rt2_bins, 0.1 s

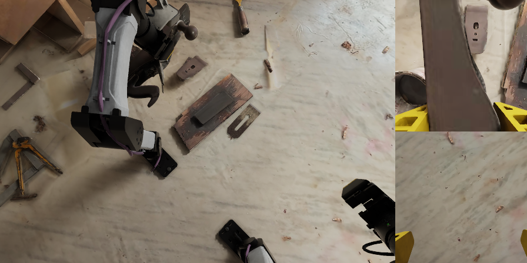R 278 -275 304, 49 1 -87, -1 -100 -1, 94. L 226 385 252, 28 5 -96, 13 -99 -1, 49. Camera 36 35 820, 16 16 -97, 71 -71 0

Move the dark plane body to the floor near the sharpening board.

0 128 128 128 128 128 128 0 133 120 127 127 127 123 237
